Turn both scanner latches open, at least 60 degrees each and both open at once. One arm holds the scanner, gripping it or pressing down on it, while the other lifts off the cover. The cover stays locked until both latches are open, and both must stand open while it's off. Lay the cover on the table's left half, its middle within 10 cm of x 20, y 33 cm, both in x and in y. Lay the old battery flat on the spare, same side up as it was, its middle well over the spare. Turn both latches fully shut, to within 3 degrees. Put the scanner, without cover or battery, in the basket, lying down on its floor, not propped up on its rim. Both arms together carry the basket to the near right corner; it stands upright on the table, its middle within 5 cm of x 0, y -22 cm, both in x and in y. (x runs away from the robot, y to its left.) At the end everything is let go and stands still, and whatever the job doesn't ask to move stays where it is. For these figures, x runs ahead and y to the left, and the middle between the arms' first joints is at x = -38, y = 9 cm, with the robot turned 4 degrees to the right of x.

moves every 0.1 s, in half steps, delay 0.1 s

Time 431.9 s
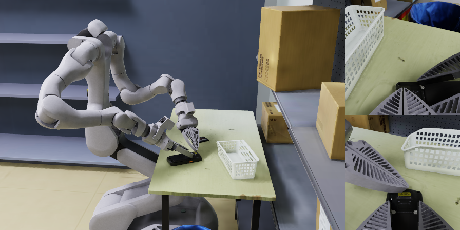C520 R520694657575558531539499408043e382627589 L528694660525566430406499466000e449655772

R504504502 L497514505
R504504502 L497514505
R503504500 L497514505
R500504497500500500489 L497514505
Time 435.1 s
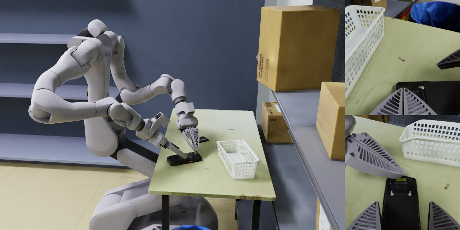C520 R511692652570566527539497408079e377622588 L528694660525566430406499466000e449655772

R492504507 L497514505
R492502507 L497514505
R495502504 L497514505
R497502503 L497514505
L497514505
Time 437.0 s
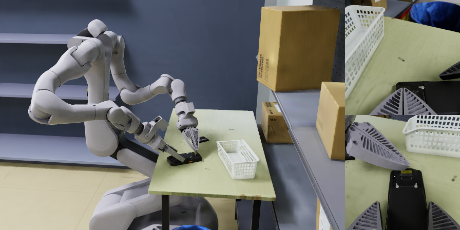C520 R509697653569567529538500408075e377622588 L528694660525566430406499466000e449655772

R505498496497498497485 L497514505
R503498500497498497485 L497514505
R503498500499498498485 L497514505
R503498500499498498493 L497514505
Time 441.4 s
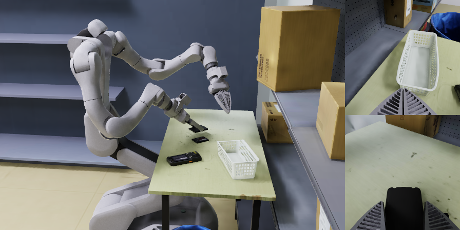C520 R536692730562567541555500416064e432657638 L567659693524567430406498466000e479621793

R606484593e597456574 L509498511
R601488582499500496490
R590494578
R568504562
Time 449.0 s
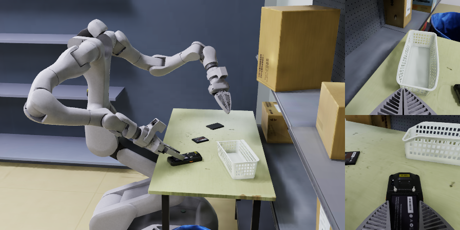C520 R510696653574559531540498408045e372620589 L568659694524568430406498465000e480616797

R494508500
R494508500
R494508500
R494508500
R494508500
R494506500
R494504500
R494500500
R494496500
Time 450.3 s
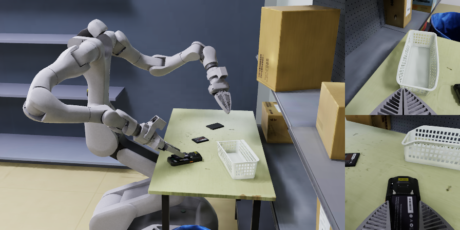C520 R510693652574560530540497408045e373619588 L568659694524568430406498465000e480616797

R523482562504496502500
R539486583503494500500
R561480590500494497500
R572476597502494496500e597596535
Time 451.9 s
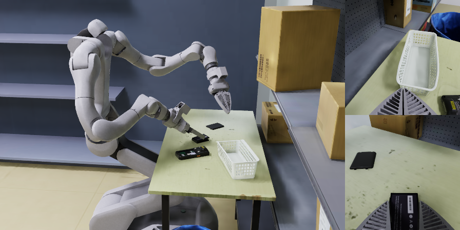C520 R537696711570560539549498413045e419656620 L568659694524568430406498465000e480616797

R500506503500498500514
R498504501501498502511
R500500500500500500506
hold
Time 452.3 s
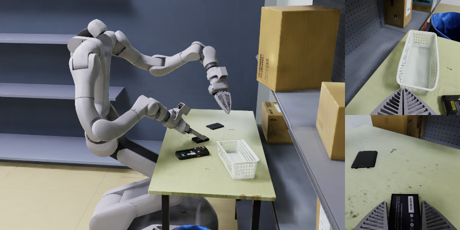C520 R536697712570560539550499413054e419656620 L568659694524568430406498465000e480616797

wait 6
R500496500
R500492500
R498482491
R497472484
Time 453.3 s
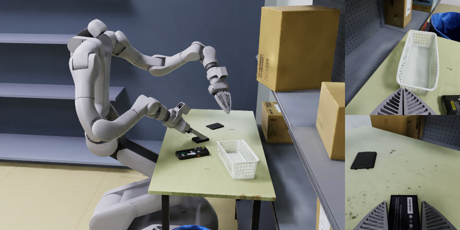C520 R537695711571559538549498413054e419656620 L568659694524568430406498465000e480616797

R486472469503498503488
R482472455501498504488
R469484434501500504495 L488506495500502500500e497494508
R460494424 L476512491500504500500e494498511
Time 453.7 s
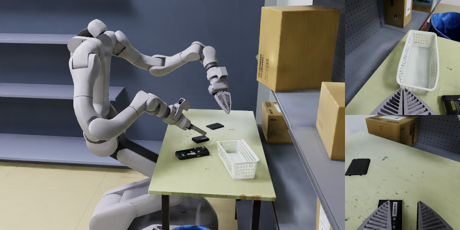C520 R538687702572558538548497413042e417653614 L567660693524568430406498466000e479616797

R446508420501502504500 L460522487502508499500
R439514418501504504500 L440534478502512499500
R433520421502504506500 L427544471500514500500
R430524420504504507500 L421546471498514501500
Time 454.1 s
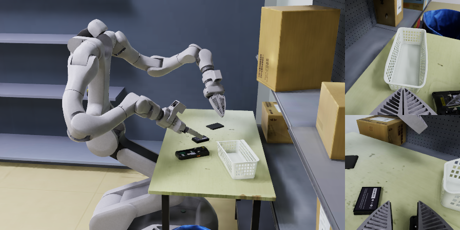C520 R530685681575557535545496411042e403642598 L557665689520568429404500473000e476618799

R429526422504504507500 L418548471500514503500
R426528424502502509500e412412452 L418548471501514502500
R425530430502502509500e413422470 L420546469500514500500
R423536434502504509500 L421546471500514500500
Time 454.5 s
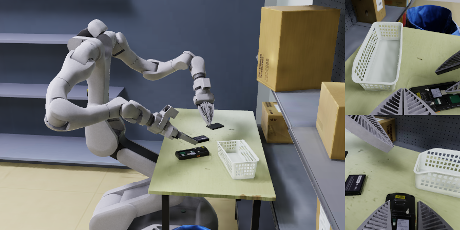C520 R523684665576556533542496409042e389629588 L543672683513568427402499482000e471623801

R437534444501504507500 L424546474500514500500
R448530456501502507500 L428542476500512500500
R470518475 L443536481501510502500
R483514493 L454528484501508502500
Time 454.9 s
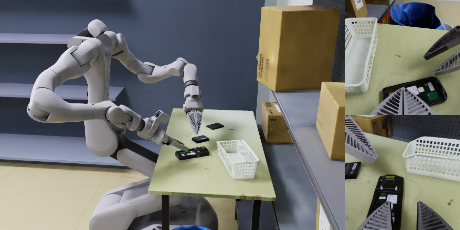C520 R514687654575558532540498408042e376620587 L528681678506567426400499491000e467627802

R496504498 L479514494
L493506498
hold
hold
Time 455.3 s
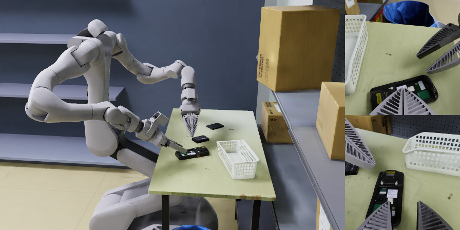C520 R512688654575559532540498408042e374619588 L524683676504568426400498494000e466629801

hold
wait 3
R504498507 L505502506
R509498513 L510500515
R518496529501502502500 L522500531
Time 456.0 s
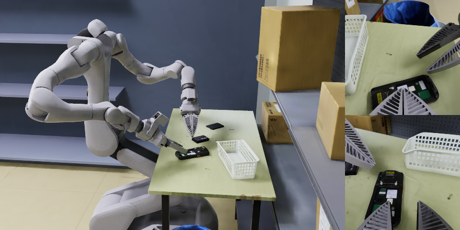C520 R513689654575558531540498408042e376620588 L524683677504568426400499494000e466628802

R523494544 L533500543
R532486552503502500500 L538500549
R538484552502504499500e554554513 L541498552
R537480545e544556520 L535496546
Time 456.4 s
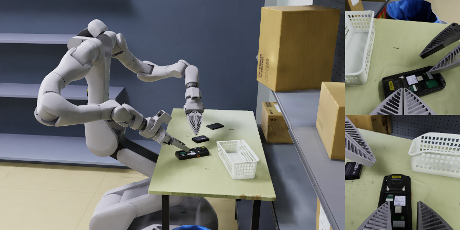C520 R517690662575560529538498407042e383625587 L530684685504568427400499494000e465626805

R534476539 L530496537
R517486525 L516496521
R505492514 L507496508
R494502511 L501496502
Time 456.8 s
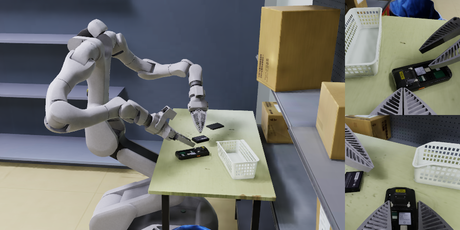C520 R522686667577558528537497407042e390632590 L535684691504568427400499493000e465623806

R492504509 L501496502
R491506508 L501496502
R491506508 L500496500
R492504507 L501496502
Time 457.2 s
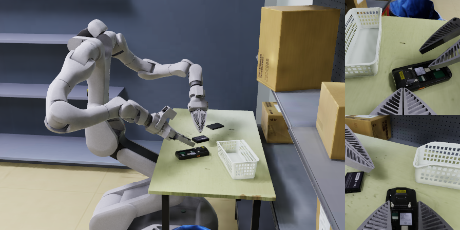C520 R522686667576558529537497407042e390632590 L535684691504568427400499493000e465623807

R495502504
R497502503
hold
hold
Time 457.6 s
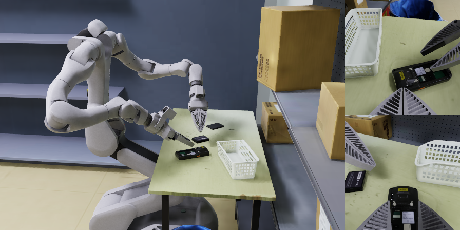C520 R522687668576559529537498407042e390633590 L535683691504568427400499493000e466623806

hold
R503502500 L502504490
R505502503 L504508480
R513506502 L508516458
R518508503 L516524443
R525508504500502497500 L518528436
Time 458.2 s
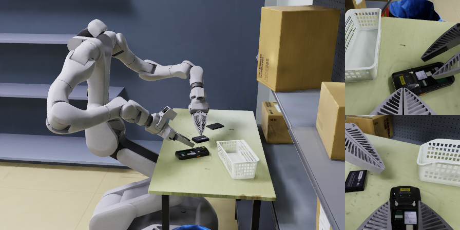C520 R522688669575559530537499407042e391634591 L536685685503568426400498494000e468625803

R532508503 L517530437
R537506500496502495500 L513528454
R537504500496502495500 L509524471
R534500497498502494500 L506522489
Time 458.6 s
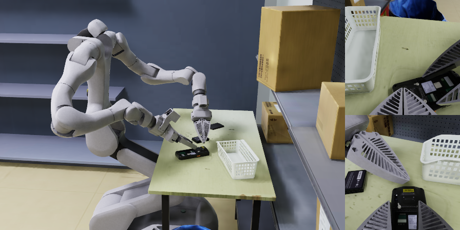C520 R525692672574560530537501407042e394638594 L538691675503568426400498494000e472628795

R533502495498502494500 L502518499
R526502496 L501518504
R523500496 L500518506
R517500495 L500516506
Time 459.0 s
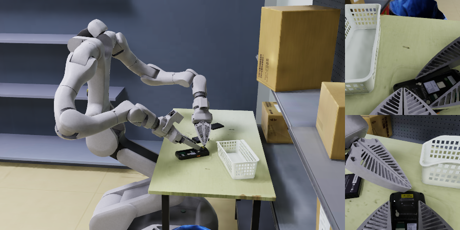C520 R529693673575559530536501407042e397641596 L539694674504567426400498494000e472629794

R515500492 L500514506
R512498492 L501512507
R509496492 L501512507
R509496492 L501512507
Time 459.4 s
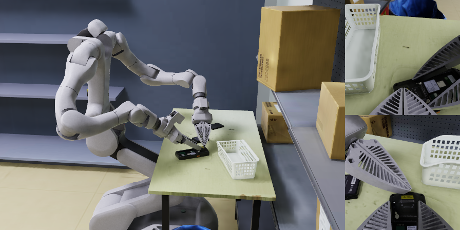C520 R530694673575559530536501407042e398642597 L539694674504567426400499494000e472629794

R509496492 L501512507
R509496492 L500512506
R506498495 L500512506
R503500497 L501512507
L501512507
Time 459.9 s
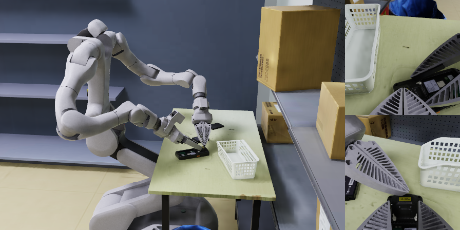C520 R531693672576558529536499407042e398642597 L539694674504567426400499494000e472629794

L501512507
L501512507
R502502499498500501469 L500512506
R502506499498500501469 L500512506
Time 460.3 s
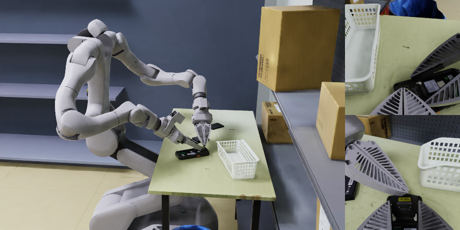C520 R532693672576558529536499407033e398642597 L539694674504567426400499494000e472629794

R500508497500500500486 L501512507
R500512497 L501512507
R499510498 L500512506
R497508500 L500512506
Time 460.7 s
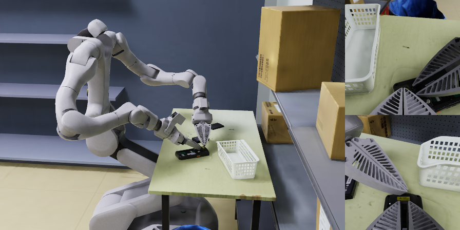C520 R532695672576558529536498407009e398643597 L539694674504567426400499494000e472629794

R497504500 L501512507
R497504500 L501512507
R496504501500500500518 L501512507
R496504501498500501518 L500512506
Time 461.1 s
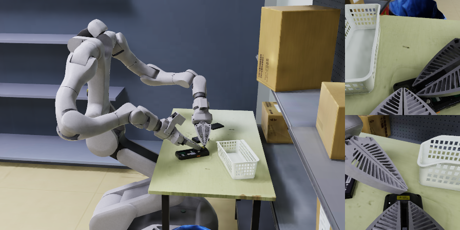C520 R532695672576558529536498407013e398643598 L539694674504567426400499494000e472629794

R493504501500500503518 L500512506
R492504497500502503512 L501512507
R490504495500500503508 L499512508
R489504499 L498512507
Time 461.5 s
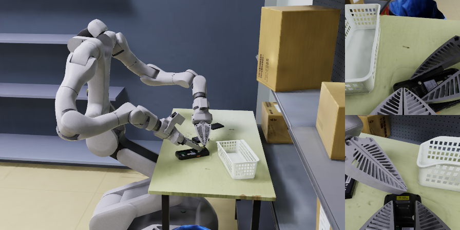C520 R532694671577558528536497407033e398643598 L539694674504567426400499494000e472629794

R491498502 L500512506
R494492505 L500512506
R498494507503500503509 L500512506
R505498509503500500509 L500512506
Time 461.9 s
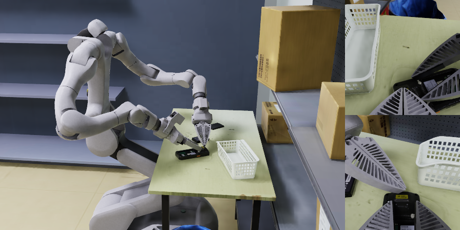C520 R531694671576558528536497407036e397642597 L539694675504567426400499494000e472629794

R504506507503502500505 L500512506
R501514504 L500512506
R503510500 L500512506
R497506497 L500512506
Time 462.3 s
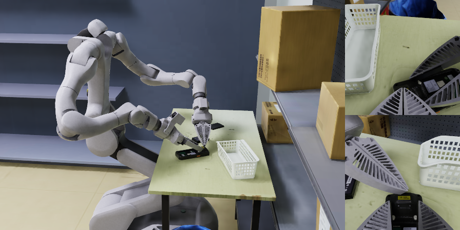C520 R532695672577558528536498407041e398643598 L539694675504567426400499494000e472629794

R493506495 L500512506
R490506495 L500512506
R486506493500500503500 L500512506
R488506495498498501500 L500512506
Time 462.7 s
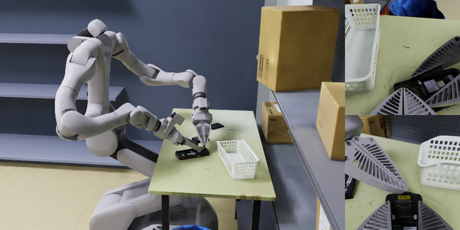C520 R531695672577558528536498407042e397643598 L539694675504567426400499494000e472629794

R489506496496496501500 L500512506
R490506498 L500512506
R490506498 L501512507
R489498496 L501512507
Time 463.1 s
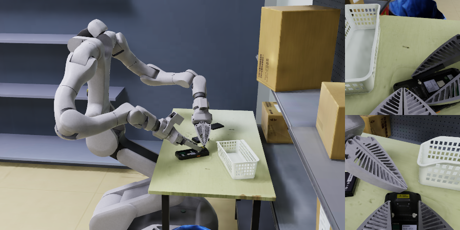C520 R531694671577558528537497407042e396641596 L538694674504567426400499494000e472629794

R486492496 L501512507
R480488496503502503511 L501512507
R472486498505502503511 L501512507
R477496501505502503506 L501512507
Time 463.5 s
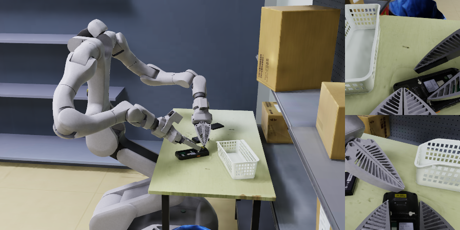C520 R529692669577558527536496407049e395640595 L538694674504567426400499494000e472629794

R484504506 L501512507
R492502507 L501512507
R495500507 L501512507
R495500507 L501512507
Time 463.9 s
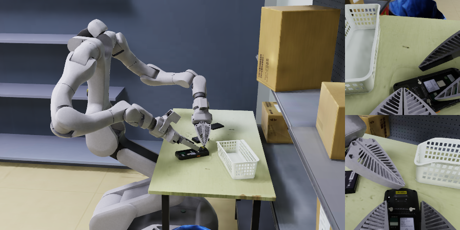C520 R527692669577558527536496407051e393638594 L538694674504567426400499494000e472629794

R495500507 L501512507
R498498504 L501512507
L501512507
L500512506
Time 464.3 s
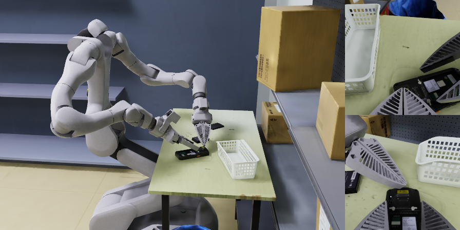C520 R526692670576558528536498407051e393638594 L538694675504567426400499494000e472629794

L501512507
R499498498498494501481 L500508506
R496496498498488501481 L501504504
R489498494495476504492 L499492511
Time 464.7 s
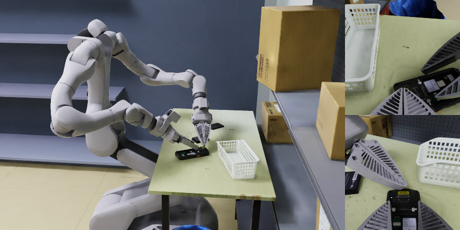C520 R527691670576558530538498408036e394636592 L538694675504567426400499494000e472628795

R484500488495468507500 L499478517
R480500480492460507500 L497458530
R476500479491454508500 L493450541
R476500476489452509500e529458475 L498450549500496497500
